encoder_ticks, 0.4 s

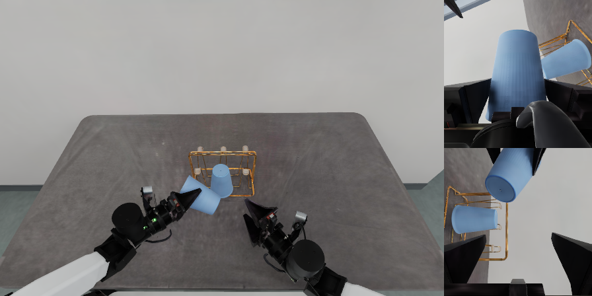R joints 53 50 14 35 17 91, 228 -75 214, 80 60 -1, 3 -1 100, 87. L joints -32 61 22 35 18 -66, 275 69 209, 65 -76 -9, 22 30 -93, 74. Camera -49 -24 788, 65 2 -76, 1 -100 -2
2649,2617,2204,2452,2236,3086,87,1681,2738,2296,2446,2248,1295,74

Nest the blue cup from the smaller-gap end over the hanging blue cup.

2652,2620,2194,2473,2231,3082,89,1565,2852,2320,2592,2050,1087,33
